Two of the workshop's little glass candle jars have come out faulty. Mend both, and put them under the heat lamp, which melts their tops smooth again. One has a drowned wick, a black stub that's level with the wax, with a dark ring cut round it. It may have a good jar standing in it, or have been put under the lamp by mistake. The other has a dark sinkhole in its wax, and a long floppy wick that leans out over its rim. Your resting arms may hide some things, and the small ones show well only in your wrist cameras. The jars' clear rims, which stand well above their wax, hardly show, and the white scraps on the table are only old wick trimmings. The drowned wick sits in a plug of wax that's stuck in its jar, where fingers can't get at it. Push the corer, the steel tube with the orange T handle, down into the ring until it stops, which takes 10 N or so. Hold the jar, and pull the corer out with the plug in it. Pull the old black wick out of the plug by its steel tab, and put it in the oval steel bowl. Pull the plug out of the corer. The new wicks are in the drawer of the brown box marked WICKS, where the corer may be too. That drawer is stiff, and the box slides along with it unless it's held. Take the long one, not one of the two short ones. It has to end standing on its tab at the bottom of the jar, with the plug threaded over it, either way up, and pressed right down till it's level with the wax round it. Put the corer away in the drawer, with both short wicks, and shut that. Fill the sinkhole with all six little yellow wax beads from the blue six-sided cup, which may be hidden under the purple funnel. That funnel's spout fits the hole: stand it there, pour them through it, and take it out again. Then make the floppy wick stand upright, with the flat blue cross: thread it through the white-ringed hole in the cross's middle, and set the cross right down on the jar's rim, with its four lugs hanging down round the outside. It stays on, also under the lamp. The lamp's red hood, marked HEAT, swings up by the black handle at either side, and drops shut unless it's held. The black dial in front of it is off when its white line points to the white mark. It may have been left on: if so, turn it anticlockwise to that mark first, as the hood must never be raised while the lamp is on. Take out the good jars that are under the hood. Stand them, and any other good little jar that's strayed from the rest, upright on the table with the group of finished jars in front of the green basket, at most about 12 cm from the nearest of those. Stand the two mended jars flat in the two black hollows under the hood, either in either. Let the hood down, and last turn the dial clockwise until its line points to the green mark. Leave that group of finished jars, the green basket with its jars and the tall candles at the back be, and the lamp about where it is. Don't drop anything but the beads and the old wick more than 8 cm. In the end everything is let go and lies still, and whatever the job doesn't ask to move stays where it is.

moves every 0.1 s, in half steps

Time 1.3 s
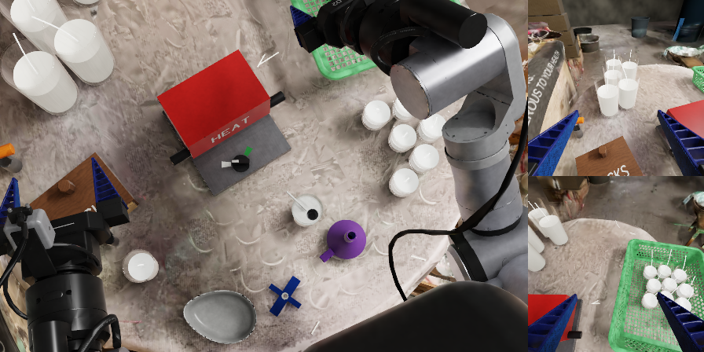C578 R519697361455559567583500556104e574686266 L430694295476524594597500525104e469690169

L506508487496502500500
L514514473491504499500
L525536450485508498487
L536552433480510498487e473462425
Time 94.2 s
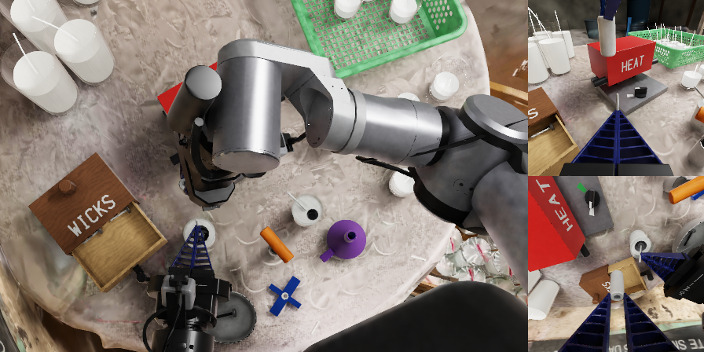C578 R471712293473596494526501404018e556662291 L473736282507519598600500493002e433678177

L500514500
L500514500
L502514501
L500510500
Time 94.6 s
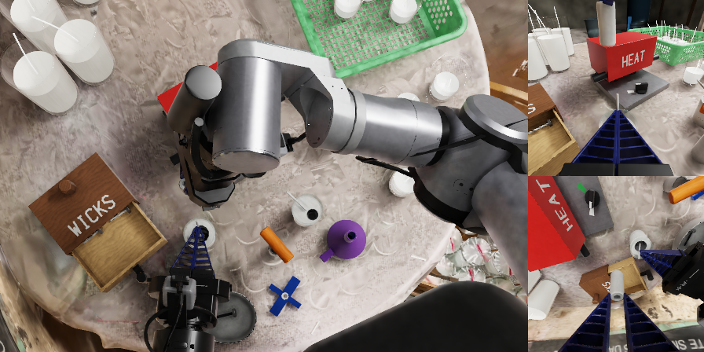C578 R471712293473596494526501404018e556662291 L473739282507519598600500493002e434679178

L500508500
L500510500
L502506501
hold
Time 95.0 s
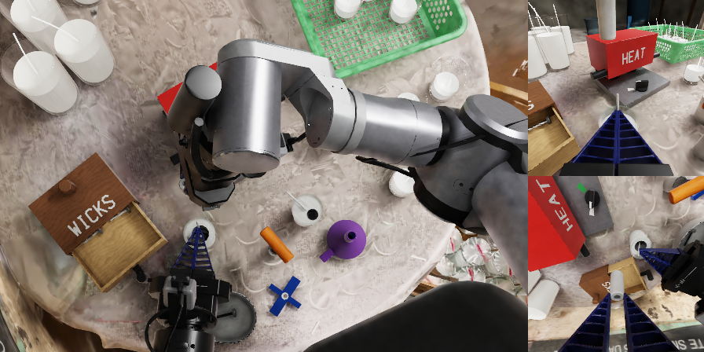C578 R471712293473596494526501404018e556662291 L473741282507519598600500493002e435679178

hold
hold
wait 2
L500500500502502501514
L500500500502502501512
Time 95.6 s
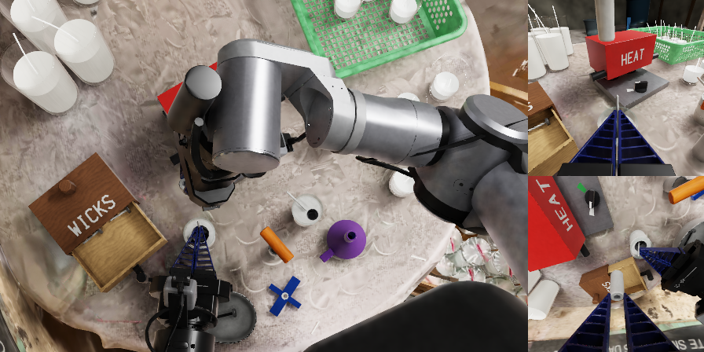C578 R471712293473596494526501404018e556662291 L473740282508518598600500492009e435679179

L500500500500500500508
hold
hold
hold
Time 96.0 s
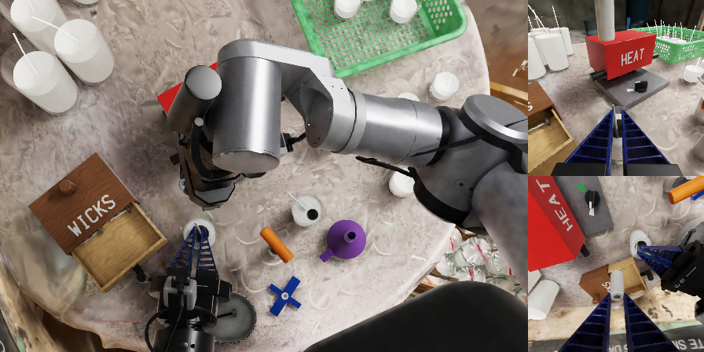C578 R471712293473596494526501404018e556662291 L473740282508518598600500492013e435679179

R500512484 L499498490
R502522469 L497496482
R508544437 L495492462
R509558412e521532480 L497486447
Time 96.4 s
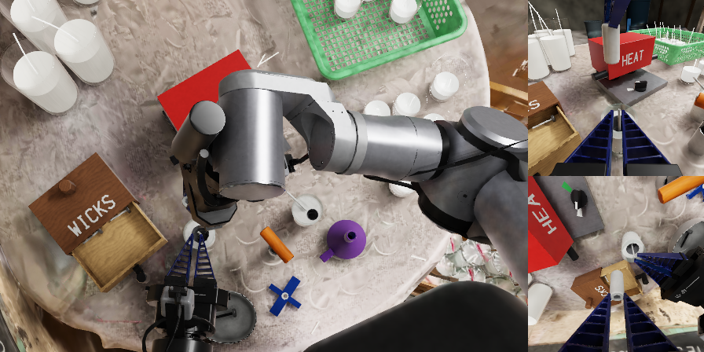C578 R472718284473596494525501403018e557666288 L473738277507518598600500492013e433678176

R507548434e517516491 L498492438497500501509
R506532478 L498498438498498499509
R503514499 L499506451498498499509
R501506498 L501510463498500499505
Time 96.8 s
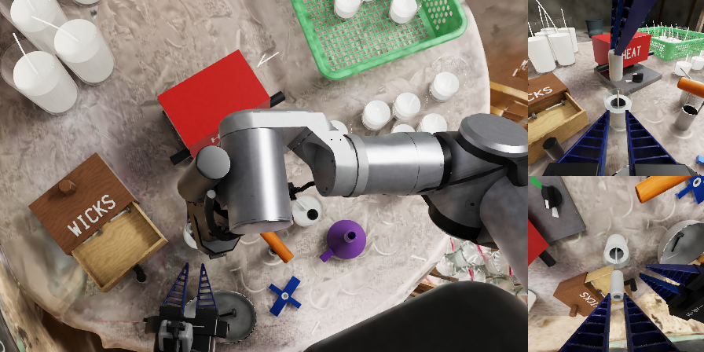C578 R473724279473596493527501404018e559668287 L472738267507519598600500493022e432675170

R500502500 L500506481
L498506492
L498504496
L498502496
